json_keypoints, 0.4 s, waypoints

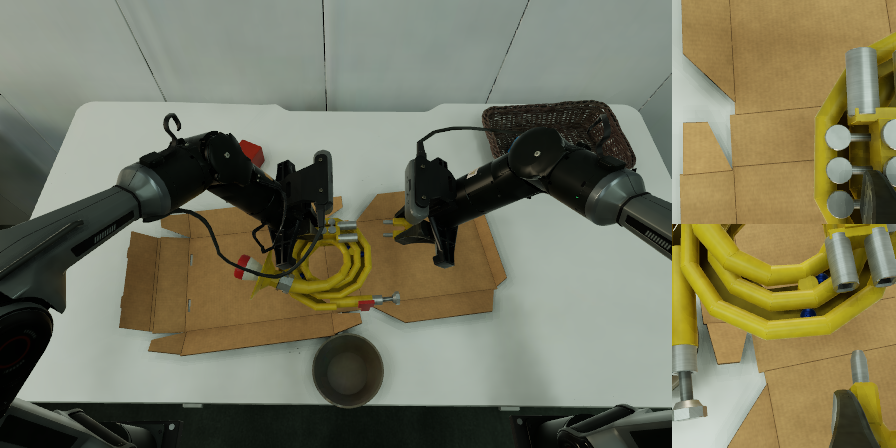R 294 -92 206, 8 58 -81, 100 -8 3, 32. L 299 46 191, 6 -49 -87, -100 -3 -5, 14. Camera -1 17 750, 49 -1 -87, -2 -100 0
{"right": {"points": [285.4, -162.2, 302.5, 268.5, -89.9, 204.7, 320.3, -94.2, 206.4]}, "left": {"points": [291.9, 105.5, 295.0, 282.0, 45.7, 190.1, 315.9, 46.8, 191.7]}}

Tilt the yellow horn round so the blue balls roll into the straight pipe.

{"right": {"points": [287.3, -143.1, 290.3, 270.6, -72.7, 192.7, 309.0, -73.2, 193.3]}, "left": {"points": [285.9, 106.3, 288.9, 275.9, 48.0, 184.0, 295.9, 48.2, 184.0]}}
